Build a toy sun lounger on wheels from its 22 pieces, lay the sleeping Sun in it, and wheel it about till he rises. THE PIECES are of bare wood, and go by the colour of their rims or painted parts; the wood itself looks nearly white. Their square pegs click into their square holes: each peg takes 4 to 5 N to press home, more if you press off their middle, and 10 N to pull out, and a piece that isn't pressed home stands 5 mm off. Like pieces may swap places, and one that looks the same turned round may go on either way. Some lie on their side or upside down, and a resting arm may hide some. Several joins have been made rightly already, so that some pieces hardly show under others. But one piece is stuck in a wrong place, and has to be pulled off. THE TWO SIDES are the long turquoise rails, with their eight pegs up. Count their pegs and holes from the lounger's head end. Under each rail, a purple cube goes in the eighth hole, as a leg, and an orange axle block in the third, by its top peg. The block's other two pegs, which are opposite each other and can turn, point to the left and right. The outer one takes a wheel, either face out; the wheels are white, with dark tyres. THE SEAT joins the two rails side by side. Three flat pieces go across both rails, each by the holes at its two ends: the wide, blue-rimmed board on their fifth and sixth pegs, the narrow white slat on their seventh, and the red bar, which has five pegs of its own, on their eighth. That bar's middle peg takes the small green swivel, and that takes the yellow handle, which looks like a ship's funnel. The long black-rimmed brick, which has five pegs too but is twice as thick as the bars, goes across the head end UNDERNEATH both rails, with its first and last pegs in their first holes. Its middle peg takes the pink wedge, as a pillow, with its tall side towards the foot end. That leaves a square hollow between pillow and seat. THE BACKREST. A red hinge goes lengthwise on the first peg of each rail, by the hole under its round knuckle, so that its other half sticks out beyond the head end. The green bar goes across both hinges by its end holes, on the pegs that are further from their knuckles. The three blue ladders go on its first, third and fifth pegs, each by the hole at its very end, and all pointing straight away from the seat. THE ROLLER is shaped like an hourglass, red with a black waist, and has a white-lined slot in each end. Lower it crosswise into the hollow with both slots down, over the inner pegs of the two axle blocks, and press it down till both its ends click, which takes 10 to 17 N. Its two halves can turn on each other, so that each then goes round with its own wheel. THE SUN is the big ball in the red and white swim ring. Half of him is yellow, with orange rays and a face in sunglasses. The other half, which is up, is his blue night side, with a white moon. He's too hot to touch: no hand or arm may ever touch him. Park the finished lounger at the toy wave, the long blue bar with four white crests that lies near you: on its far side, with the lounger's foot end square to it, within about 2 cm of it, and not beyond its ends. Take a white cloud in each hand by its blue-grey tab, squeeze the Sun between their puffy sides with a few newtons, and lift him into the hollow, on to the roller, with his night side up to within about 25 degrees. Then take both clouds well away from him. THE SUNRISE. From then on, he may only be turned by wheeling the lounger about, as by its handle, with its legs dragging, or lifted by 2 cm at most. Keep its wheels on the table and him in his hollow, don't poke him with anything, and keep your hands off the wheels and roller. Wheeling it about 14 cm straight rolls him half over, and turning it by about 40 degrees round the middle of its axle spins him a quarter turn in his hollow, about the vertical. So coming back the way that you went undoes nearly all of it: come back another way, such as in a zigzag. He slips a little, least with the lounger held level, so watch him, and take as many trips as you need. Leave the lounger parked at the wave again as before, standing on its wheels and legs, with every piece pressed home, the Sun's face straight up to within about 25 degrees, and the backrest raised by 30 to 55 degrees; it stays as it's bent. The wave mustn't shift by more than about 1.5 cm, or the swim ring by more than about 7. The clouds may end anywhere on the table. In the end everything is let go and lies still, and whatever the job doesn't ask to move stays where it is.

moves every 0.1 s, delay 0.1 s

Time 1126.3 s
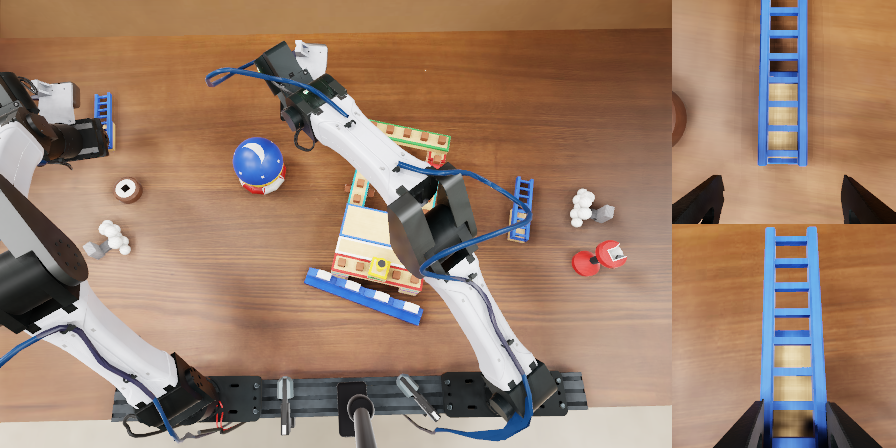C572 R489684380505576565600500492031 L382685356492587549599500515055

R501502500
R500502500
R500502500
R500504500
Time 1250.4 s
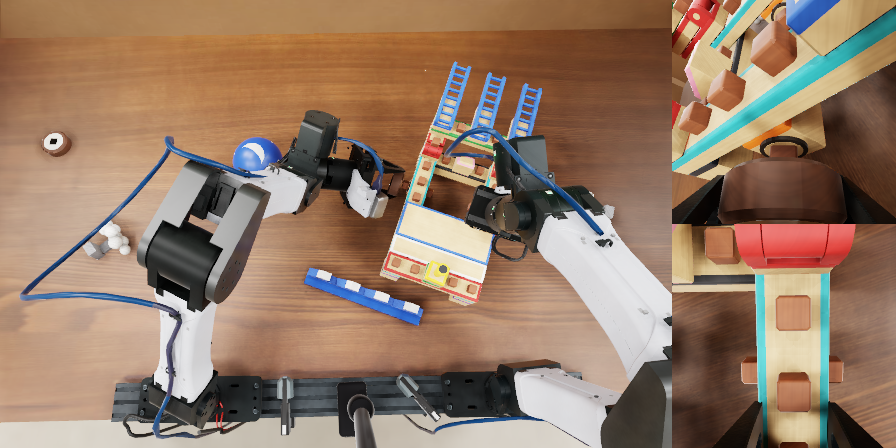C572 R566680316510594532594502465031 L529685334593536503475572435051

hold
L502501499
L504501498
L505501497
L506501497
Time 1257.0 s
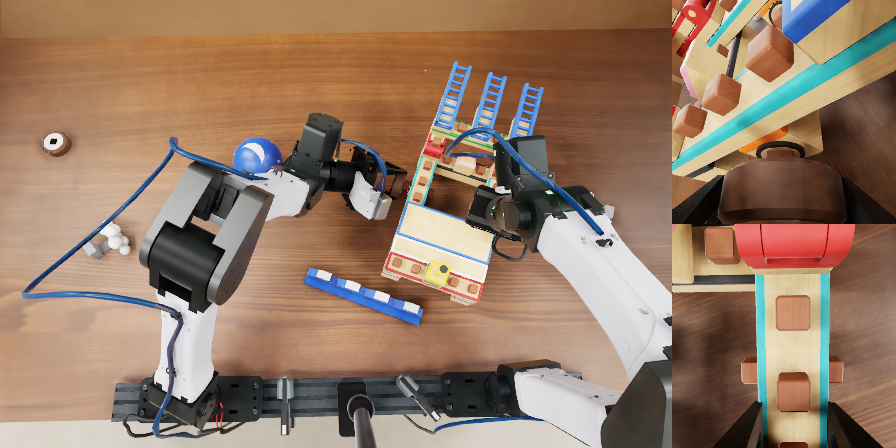C572 R567680316511594532594501465031 L530686334593537505475571435051

L494497507
L494497507
L496495507
L497495507
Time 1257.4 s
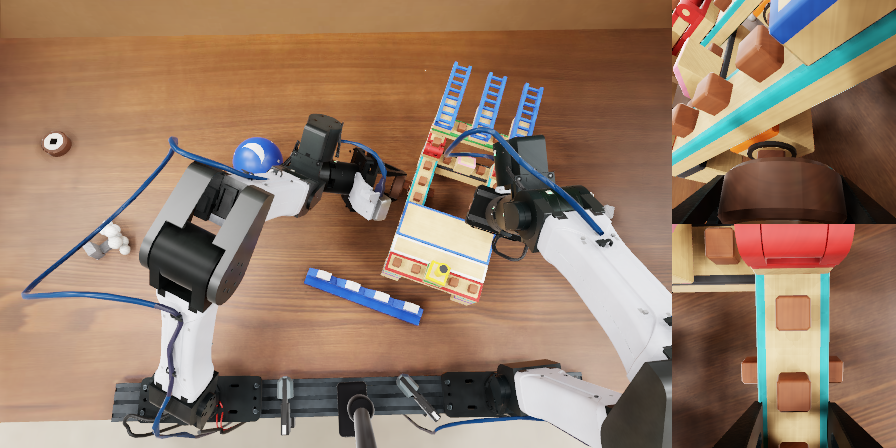C572 R567680316511594532594501465031 L530686333593537504474570434051

L497495507
L497495507
L497495508
L498496507
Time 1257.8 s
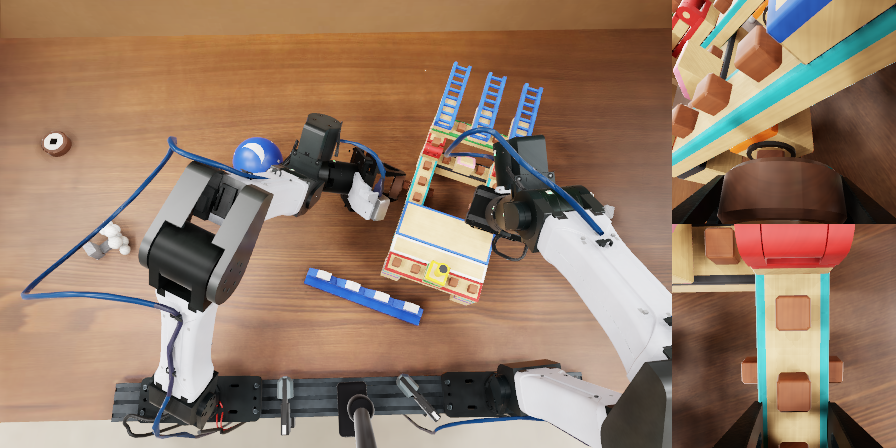C572 R566680316510594532594502465031 L530686333593537503474571434051

L498497505
L499500503
L500500502
hold
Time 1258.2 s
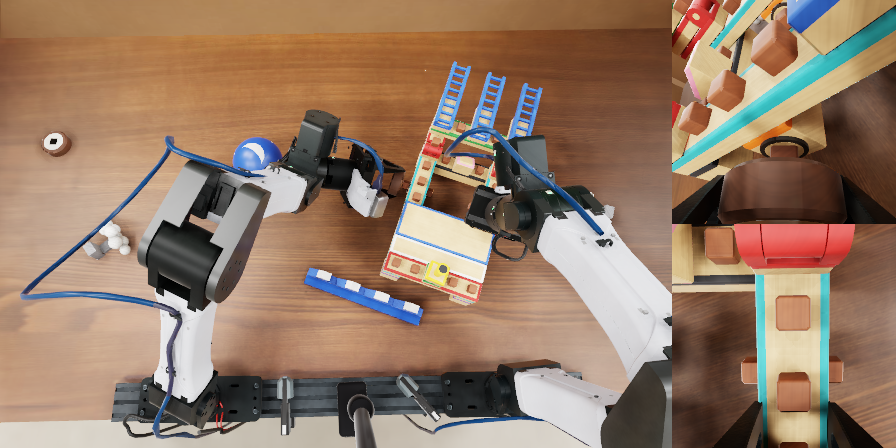C572 R566680316510594532594502465031 L530685334593536503475572435051

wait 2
L501501500
L503501499
L504501498
L505501498
L505501498
L504501498
L504502498
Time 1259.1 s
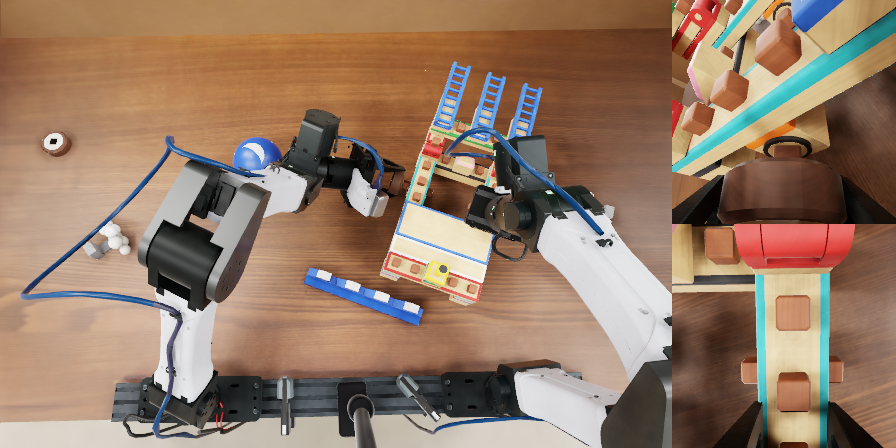C572 R566680316510594532594502465031 L530685335593536503475572436051

L504502498
L504502498
L504502498
L504502498
L503502498
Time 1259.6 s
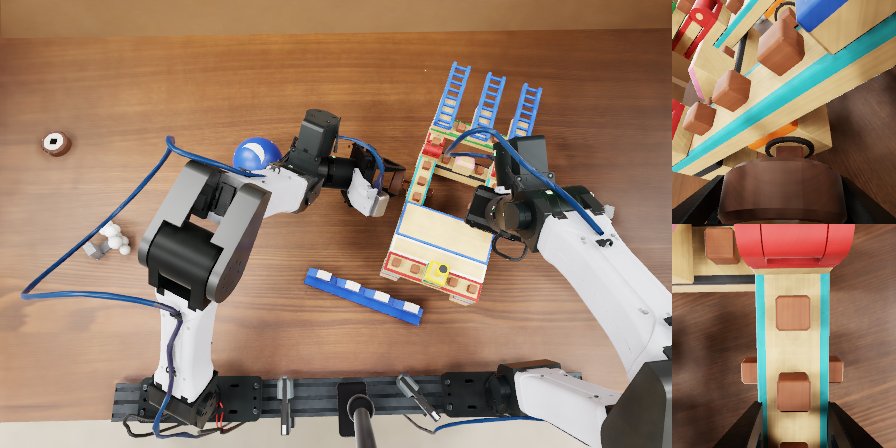C572 R566680316510594532594502465031 L530684335593536504475572436051

L502502498
L501502498
L500501498
L500502498
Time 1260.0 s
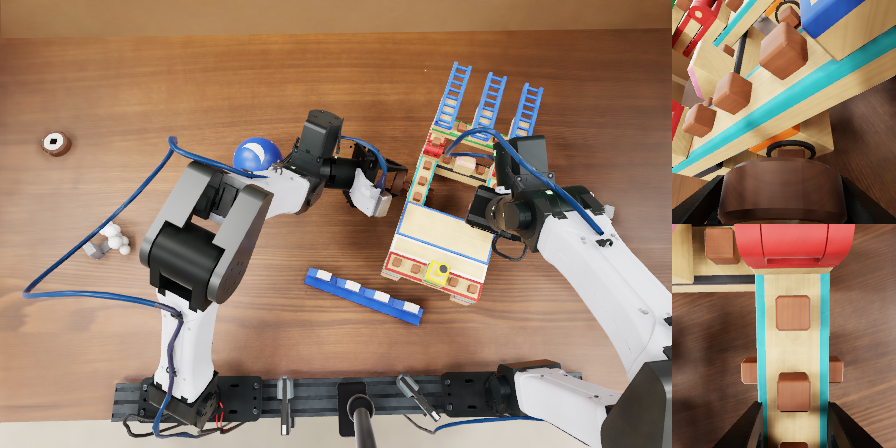C572 R566680316510594532594502465031 L531685335593536505475572435051

L500502498
L500502498
L500501498
L500501498
L500501498
L500501498
L497502499
L494502500
L492503501499500500490
L492502502
L494502501
L494502500
L494501501
L494501501
L495500501
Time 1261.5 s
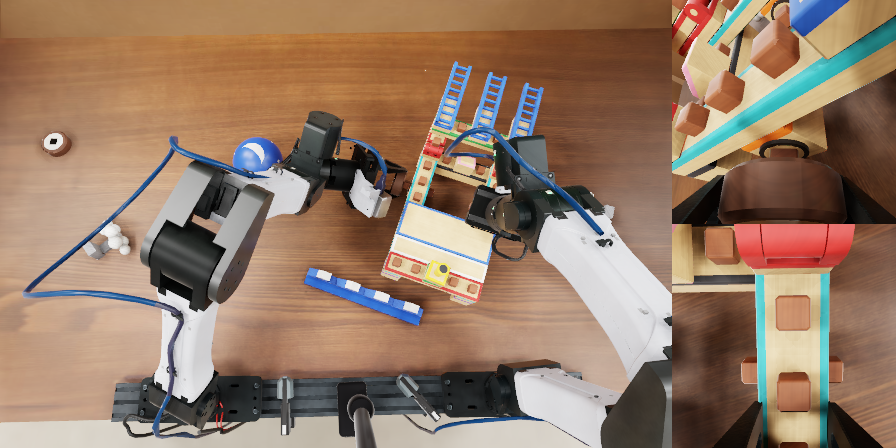C572 R566680316511594532594502465031 L531685334593536504475571435051

L495500501
L496500501
L498500500
hold
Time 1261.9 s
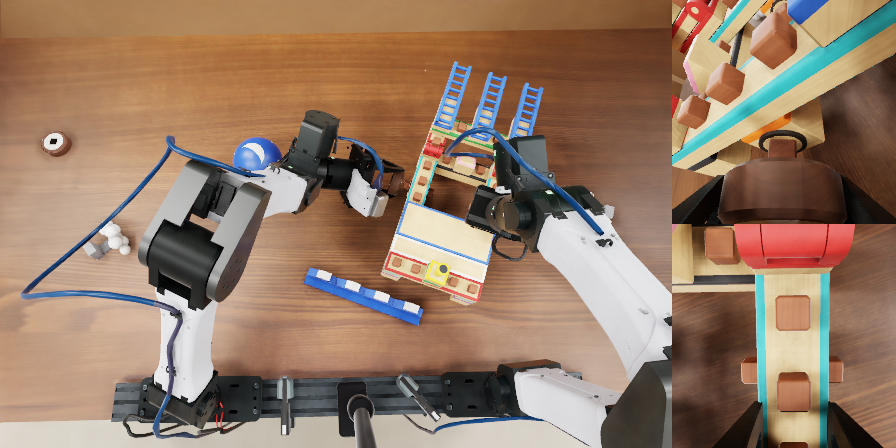C572 R566680316510594532594502465031 L529685335593536504475572435051

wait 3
L502500499
L505500497
L506500497
L507499498
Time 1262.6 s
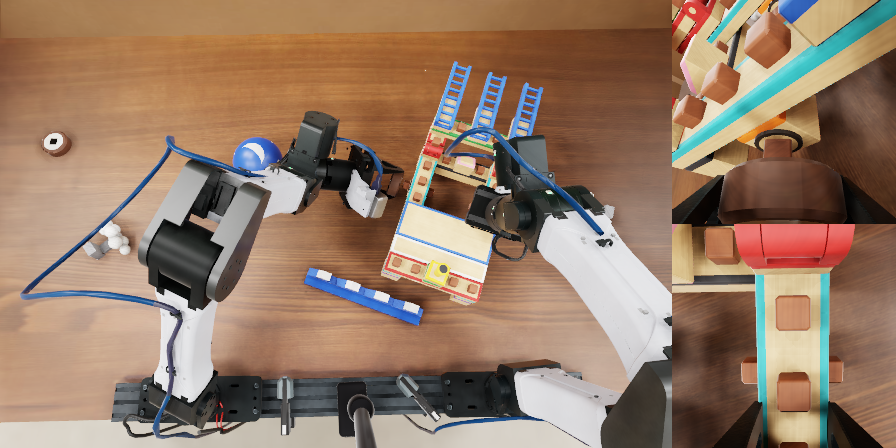C572 R566680316510594532594502465031 L529686334593536504475571435051

L508498499
L508499498499500501490
L507499498
L506499500
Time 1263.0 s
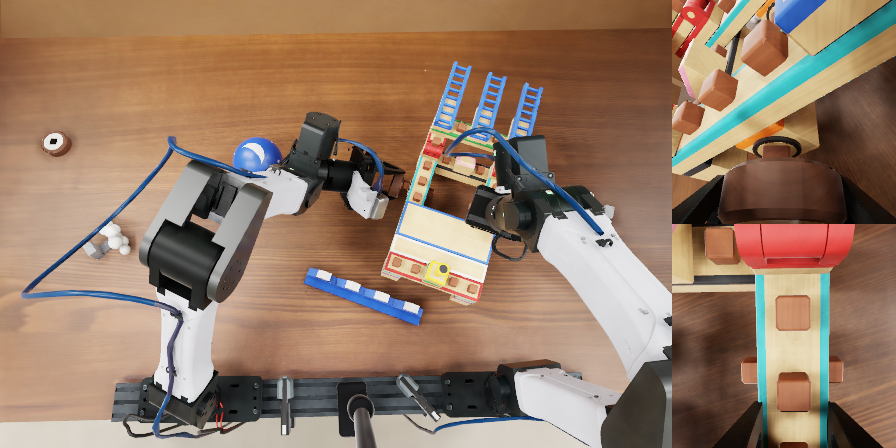C572 R566680316510594532594502465031 L530686334593536503474571435051

L506498501
L506497501
L506498501
L505497502
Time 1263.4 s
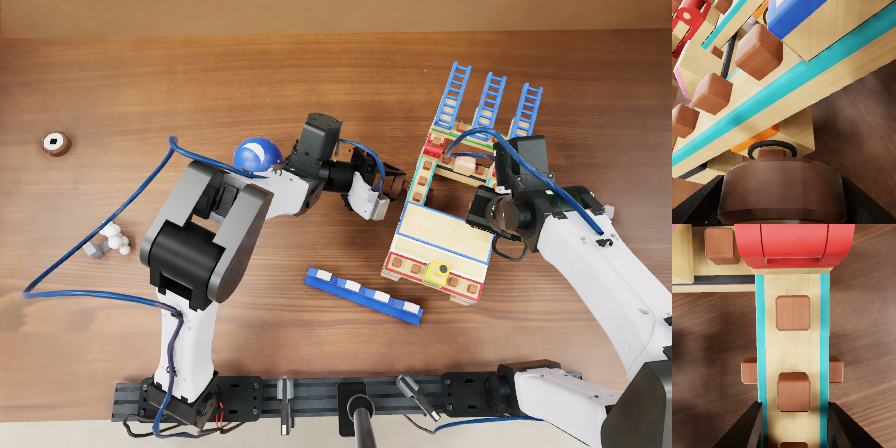C572 R566680316510594532594502465031 L530686333593537503474571434051

L504497502
L504497502
L503496501
L503496501
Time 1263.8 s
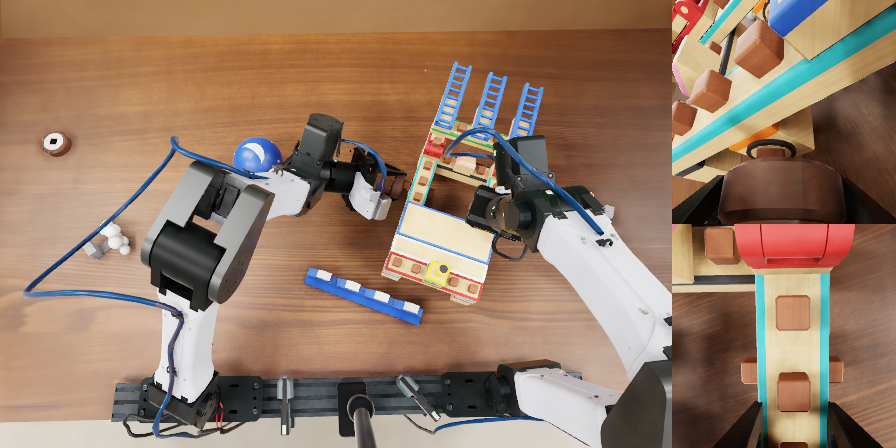C572 R567680316511594532594501465031 L530687333593538504474570433051

L503496501
L502496501
L502497500
L501498499
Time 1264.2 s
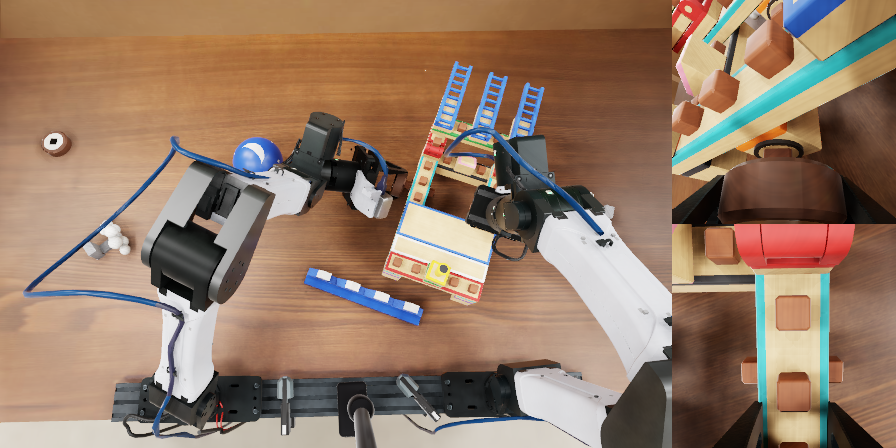C572 R567680316511594532594501465031 L531686334593537504475571434051

L501499498
L501499498
L500500498
L498500500
L498500500
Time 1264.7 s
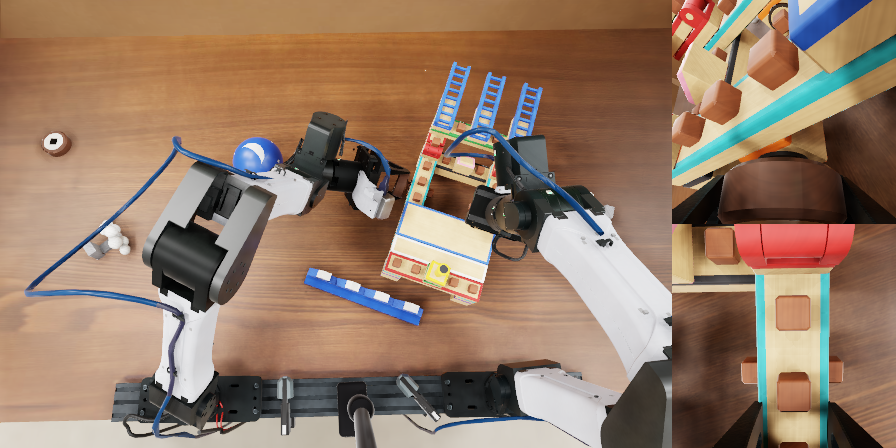C572 R566680316510594532594502466031 L532686334593537504474571434051

L498501500
L498501500
L498500500
R499501500 L501500499
R498501500 L504500498500499499490
R497501500 L506500498
R497501500 L507500496
R495501500 L509502493
R493501500 L510502492
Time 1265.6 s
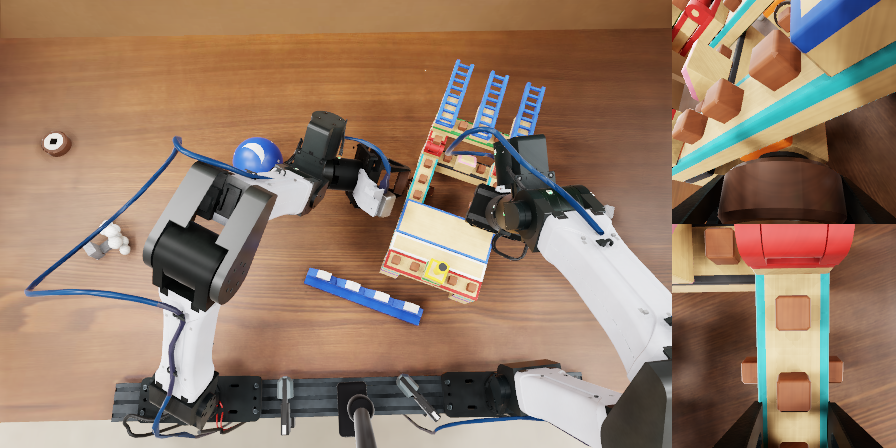C572 R566679317510594533593502464031 L532685335593536506476572435051

R493502500 L509502491
R493502500 L509502490
R494503499 L509502490
R494502499 L509502489
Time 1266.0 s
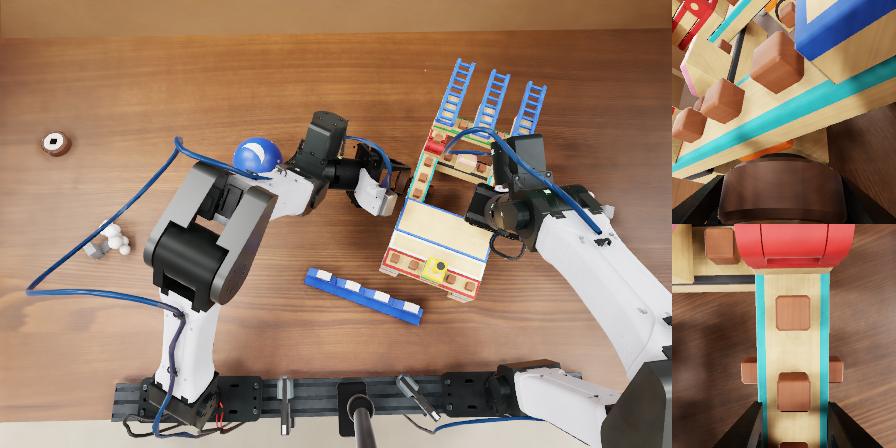C572 R566679317512594533593501463031 L532685335593537507477571434051

R494502499 L509502489
R494502499 L508502489
R494502499 L507501489
R493502500 L506499490
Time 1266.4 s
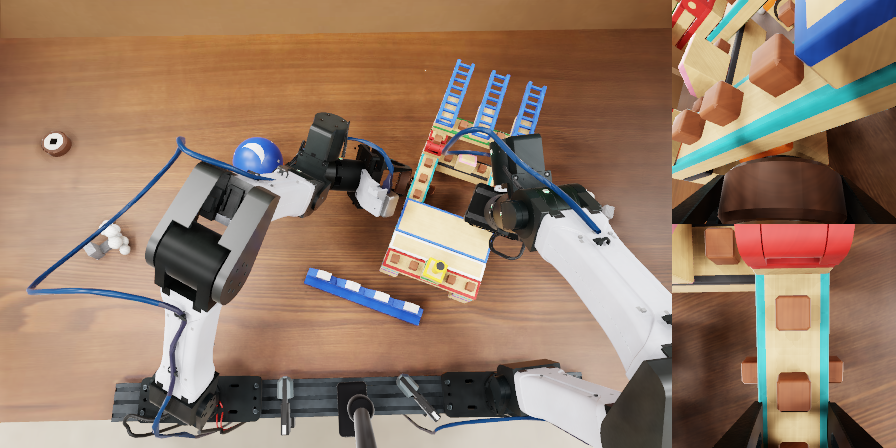C572 R567679317513594533593500463031 L533686335593537507477571434051

R494501501 L507498492501503499490
R494500501 L507497493501503499490
R494500501 L507496493501503499490
R494500501 L507496493501503499490
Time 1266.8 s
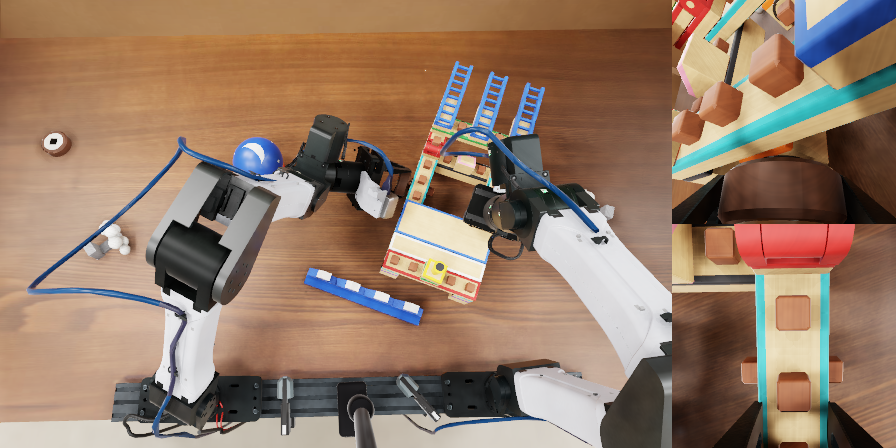C572 R566680317513594532593499463031 L533686335592538508477571433051

R494500501 L507497493501503499490
R494500501 L507496493501503499490
R494500501 L507496493501503499490
R494500501 L507496493501503499490
R494500501 L506496493501503499490
R494500501 L507496493501503499490
R492500502 L508496492501503499490
R490500502 L510496492501503499490
R490500502 L510496492501503499490
R491500502500499503490 L510495492501504498490
R491500501500499504490 L510495491501504498490
R491500501500499504490 L510495491501504498490
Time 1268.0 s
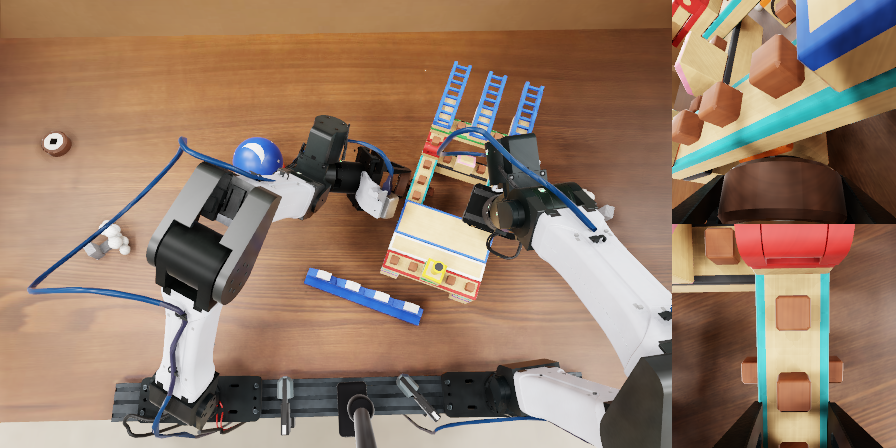C572 R566680317515594532593498464031 L533687335592538508477571433051

R491500501500499504490 L510495491501504499490
R490500501500499504490 L510495491501504499490
R490500502500499504490 L510494491501504499490
R490500502500499504490 L510494491501504499490
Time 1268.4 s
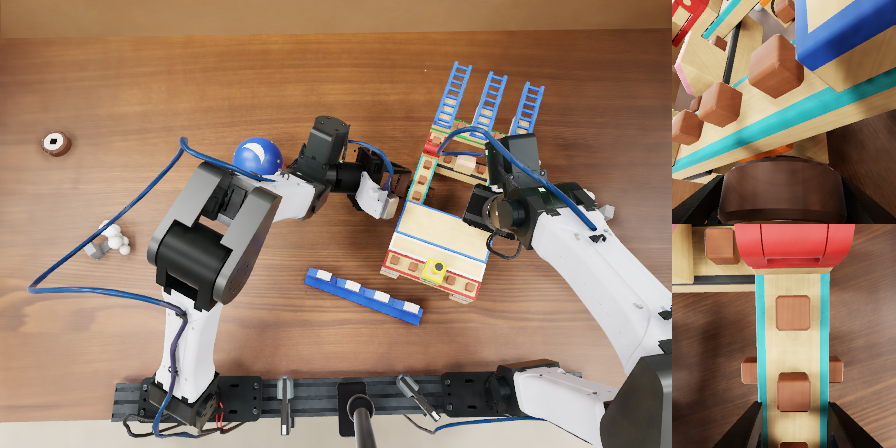C572 R567680317515594532593498463031 L533687335592538508477571433051

R490500502500498504490 L510494492501504499490
R490500502501498504490 L510494492501504498490
R490500501501499504490 L510494491501504498490
R490501501500499504490 L510494491501504499490
R490501501500498504490 L510494491501504499490
R489501502500499505490 L511494491501504499490
R487501502500499504490 L512494490501504499490
R488501502500498504490 L512494490501504499490
R488500502501499505490 L512494490501504498490
R488501502500498505490 L512494490501504498490
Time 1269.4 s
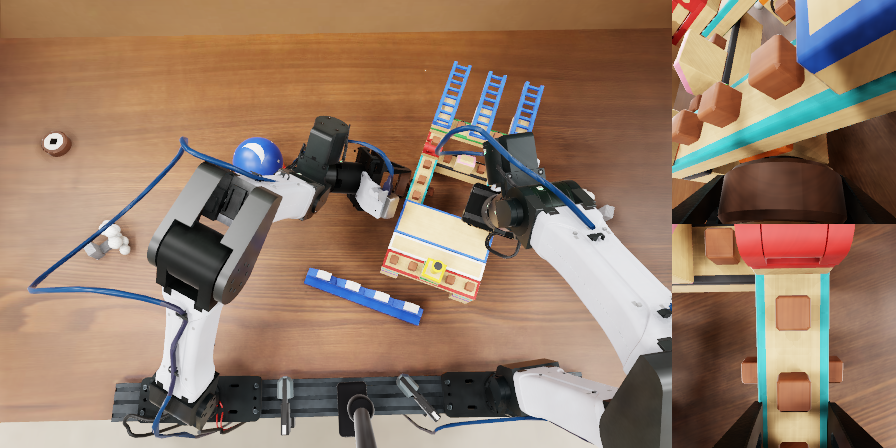C572 R566680317516594532593497463031 L533687335592538509477571433051

R488501502500498505490 L512494490501504498490
R488501502500498505490 L512494490500504499490
R488500502501498505490 L512493490501505499490
R488500502501498505490 L512493490501505498490
R488500502501498505490 L512493490501505498490
R488500502501498505490 L512493490501505498490
R488500502501498505490 L512493490501505498490
R488500502501498505490 L512493490501505498490
R488500502501498505490 L512493490501505498490
R488500502501498505490 L512493490501505498490
R492500501501499505490 L509493491501505498490
R495501500500499505490 L507493492501505498490
R497501499500499505490 L505493492501505498490
R498501499501499505490 L504492493501505498490
R500500498501499505490 L501492494501505498490
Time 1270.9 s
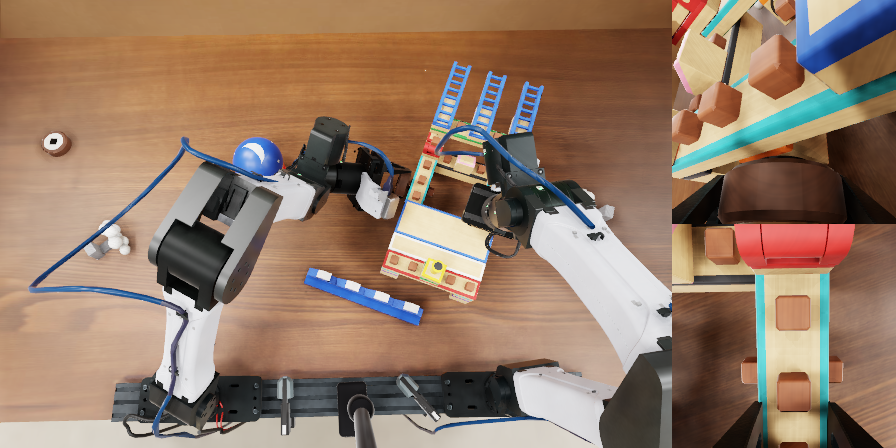C572 R567680317516594531593497463031 L533687335592538509478570433051

R501501497501499505490 L499493496501504499490
R502500497501500504490 L497493497502504499490
R502500497501500504490 L497492498502503499490
R502500497501501504490 L497492500502502499490
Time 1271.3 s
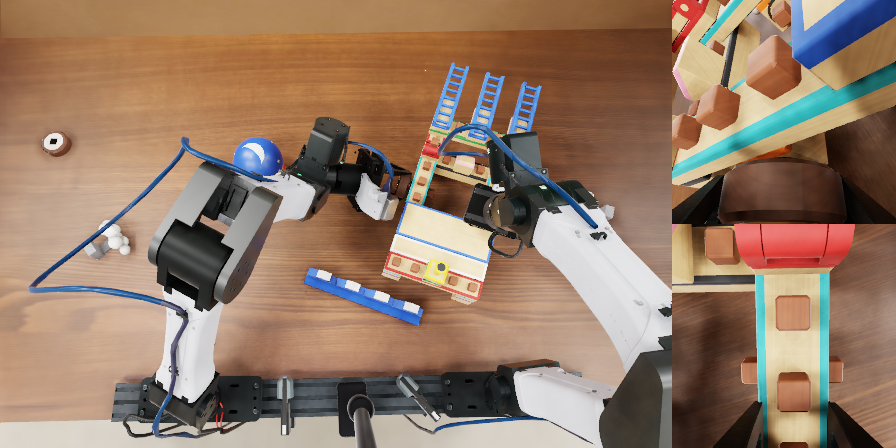C572 R567680317514594531594497466031 L533687334593537507477570433051

R502500497501502504490 L497493500
R502500497502502503490 L497493501
R502500497502502503490 L497493501
R502500497502502503490 L497493501
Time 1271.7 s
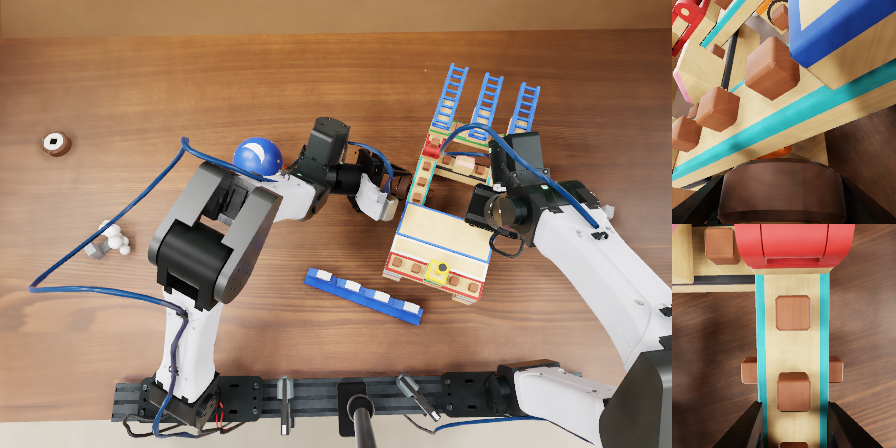C572 R567680317513594531594498466031 L533687334593537506476570433051

R501499497502502503490 L497493501
R501498499 L497492503
R501497500 L497493503
L498495504
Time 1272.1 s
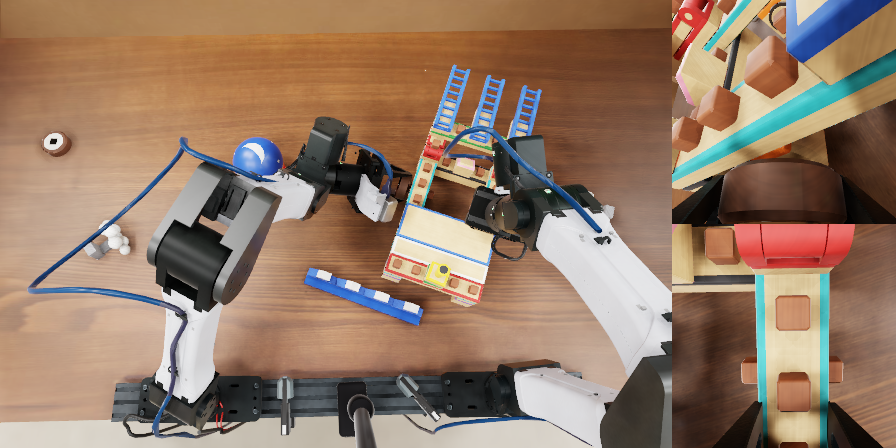C572 R567680316511594531594501466031 L533686333593537505475571434051

L498498503
L499499502
L499500502
hold
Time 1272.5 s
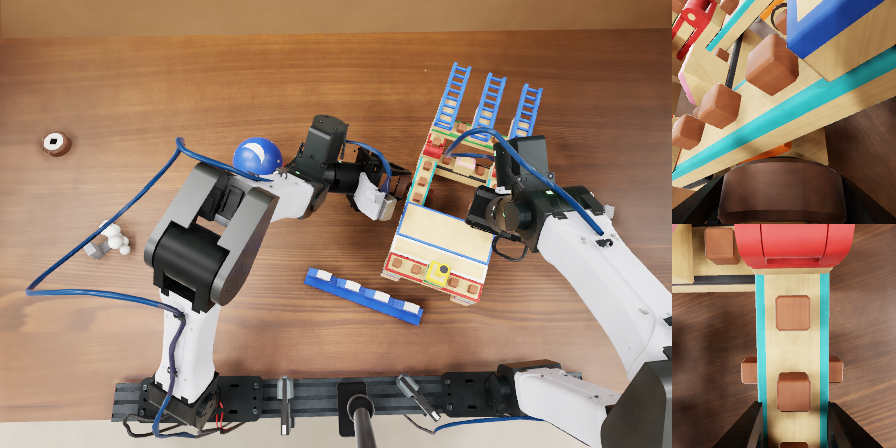C572 R566680316510594532594502465031 L532686333593536505476571434051

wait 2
R499500500 L503500499
R497500501 L506500498500501500490
R496500501 L508500496
R495500502500500499490 L511499495
R495500502 L510500495
R493500503 L513500493
R491500504 L515499492
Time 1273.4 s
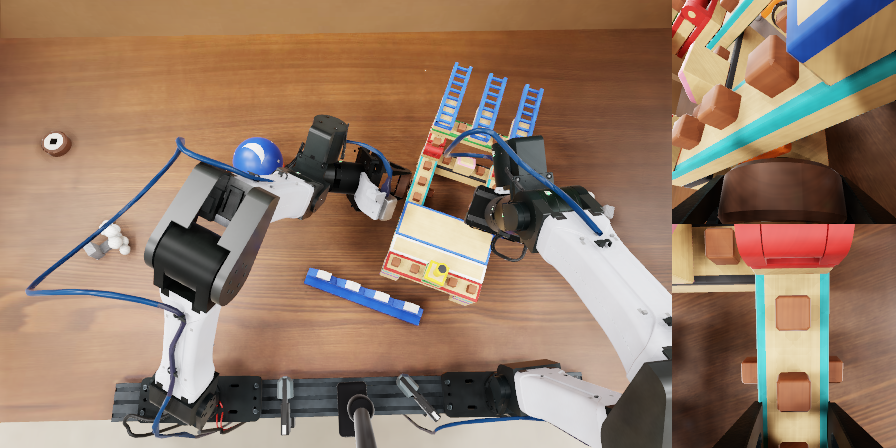C572 R566680316511594532593502464031 L533686334593537506476572435051

R491500504 L514500492
R492500504 L513499492
R492501504 L513499491499503499490
R492501504 L513499491499503499490
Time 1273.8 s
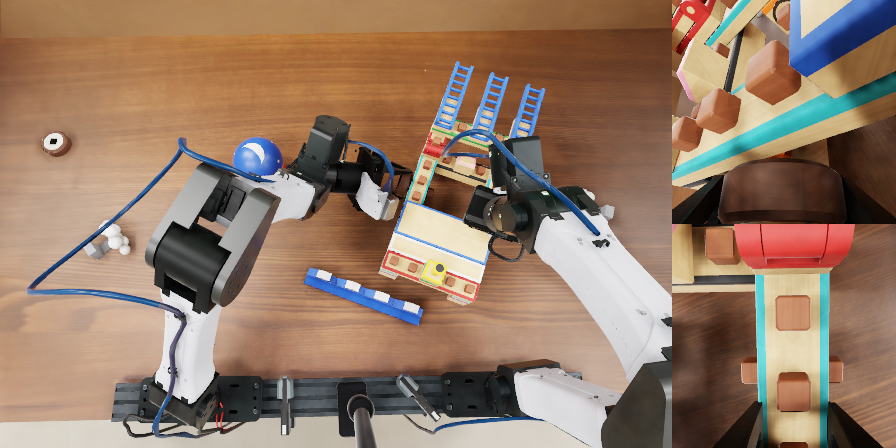C572 R566680316512594532593501463031 L533686334593537507476572434051

R492501504 L513499491499503499490
R492501504 L513499491499504499490
R492501504 L512499491499504499490
R492501504 L512499491499504499490
R492501504 L512499491499504499490
R492501504 L512498491499504499490
R492501504 L513498491500504499490
R492501504 L512498491500504499490
R492501504 L512498491500504499490
R492501504 L512498491500504499490
R495501503 L510498492500504499490
R498501502 L508498493500504499490
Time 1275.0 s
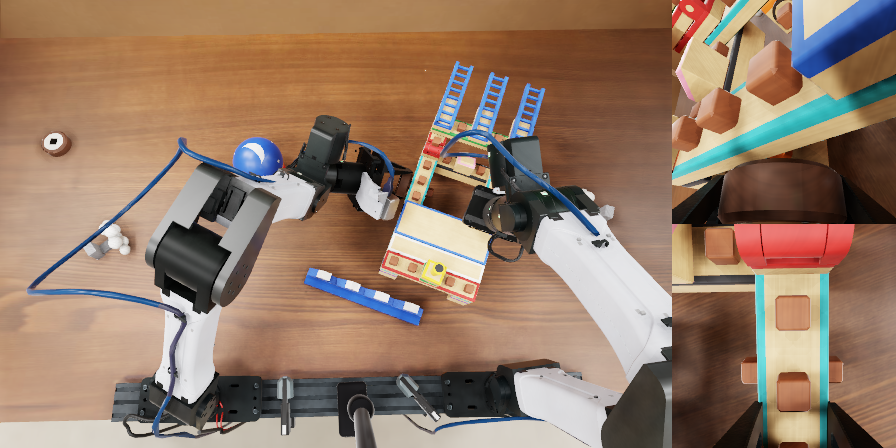C572 R566680316513594533593500463031 L533686334592537507476571434051

R501501501 L506498494500504499490
R503501501 L503498495500504499490
R504501500 L501498497500503499490
R504501500 L500499497
R503501499 L500499498
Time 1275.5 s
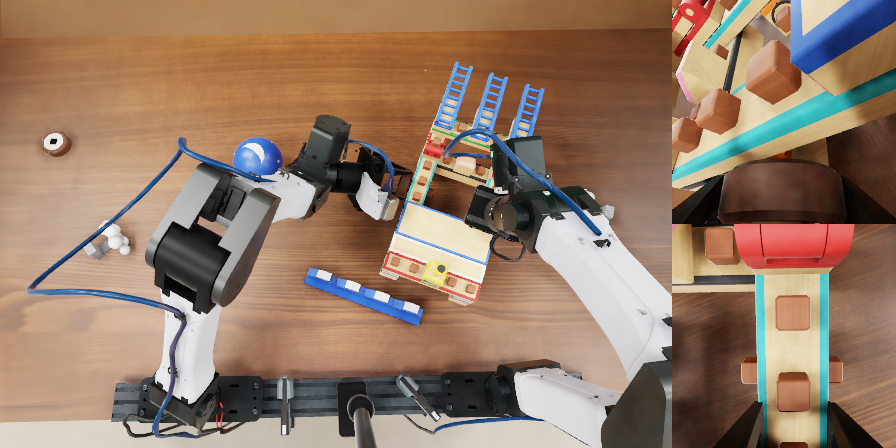C572 R566680316511594532593501464031 L533686334593537506476571434051

L500499498
hold
hold
hold
hold
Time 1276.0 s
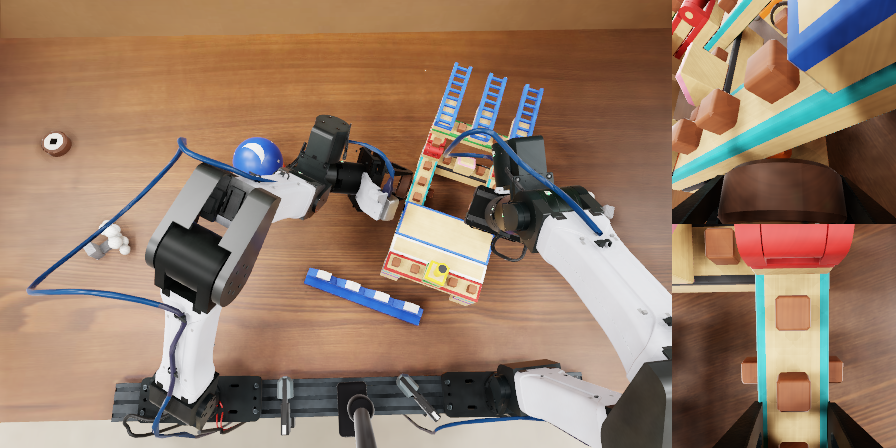C572 R566680316511594532594501465031 L533686333593537506475571434051

hold
hold
hold
hold
